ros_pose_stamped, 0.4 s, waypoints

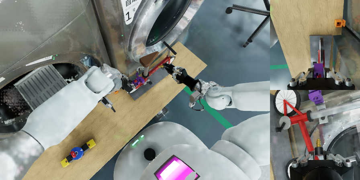R 381 -366 408, 95 3 -30, 30 -16 94, 25. L 416 -163 425, -3 -47 -88, 100 -4 -1, 25. Camera 203 13 1180, 23 -20 -95, -66 -75 0
right_pose: {position: {x: 0.3811, y: -0.3661, z: 0.4080}, orientation: {x: 0.609, y: 0.529, z: 0.460, w: 0.373}}
right_gripper: {position: 0.0248}
left_pose: {position: {x: 0.4163, y: -0.1631, z: 0.4255}, orientation: {x: 0.700, y: 0.671, z: -0.180, w: 0.167}}
left_gripper: {position: 0.0253}

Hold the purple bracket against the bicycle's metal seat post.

right_pose: {position: {x: 0.3809, y: -0.3662, z: 0.4079}, orientation: {x: 0.608, y: 0.529, z: 0.460, w: 0.373}}
right_gripper: {position: 0.0078}
left_pose: {position: {x: 0.4151, y: -0.1787, z: 0.4206}, orientation: {x: 0.706, y: 0.664, z: -0.181, w: 0.166}}
left_gripper: {position: 0.0096}
